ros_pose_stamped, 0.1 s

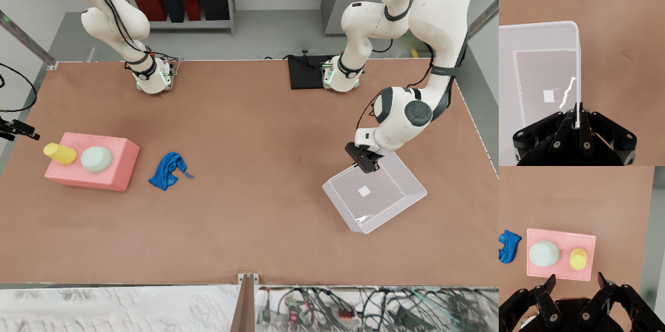R 476 -802 283, 0 -1 -100, 2 -100 1, 89. L 527 465 132, 4 1 -100, -88 -48 -4, 7. Camera 823 27 941, -34 -1 -94, 0 100 -2
right_pose: {position: {x: 0.4759, y: -0.8023, z: 0.2830}, orientation: {x: 1.000, y: 0.012, z: 0.000, w: 0.004}}
right_gripper: {position: 0.0892}
left_pose: {position: {x: 0.5271, y: 0.4646, z: 0.1321}, orientation: {x: -0.860, y: 0.510, z: -0.014, w: 0.013}}
left_gripper: {position: 0.0067}

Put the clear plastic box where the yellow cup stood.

right_pose: {position: {x: 0.4759, y: -0.8023, z: 0.2832}, orientation: {x: 1.000, y: 0.011, z: 0.000, w: 0.004}}
left_pose: {position: {x: 0.5296, y: 0.4208, z: 0.1371}, orientation: {x: -0.918, y: 0.396, z: -0.012, w: 0.032}}
left_gripper: {position: 0.0004}
